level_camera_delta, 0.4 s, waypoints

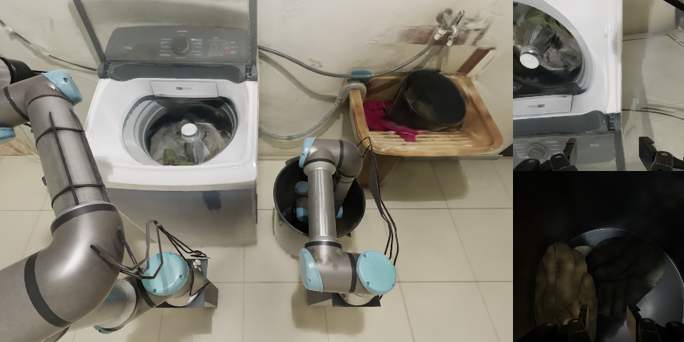R 301 1507 539, 19 97 -17, -70 1 -72, 44. L -563 539 602, 7 71 70, -99 0 10, 69. Camera 1681, 1 87 49, 100 -1 0

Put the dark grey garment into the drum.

R506590460498501498499 L500500500500500500501
